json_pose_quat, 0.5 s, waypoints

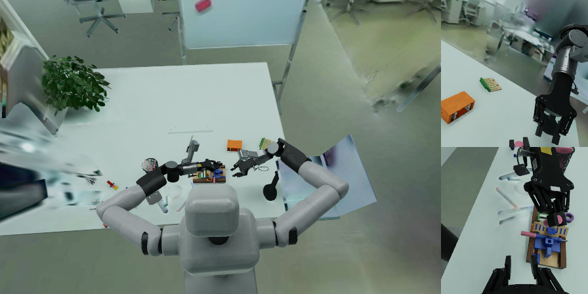R 378 -104 166, -13 77 -62, 99 15 -3, 28. L 426 -28 182, 27 -90 -34, -83 -40 39, 13. Camera -170 4 1345, 51 -3 -86, -6 -100 0
{"right": {"position": [0.378, -0.104, 0.166], "rotation": [0.336, -0.591, -0.680, -0.274], "gripper": 0.028}, "left": {"position": [0.426, -0.028, 0.182], "rotation": [0.433, 0.745, -0.339, 0.377], "gripper": 0.013}}

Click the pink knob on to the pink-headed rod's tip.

{"right": {"position": [0.335, -0.115, 0.120], "rotation": [0.208, -0.498, -0.811, -0.228], "gripper": 0.031}, "left": {"position": [0.474, -0.018, 0.155], "rotation": [0.339, 0.877, -0.235, 0.249], "gripper": 0.000}}
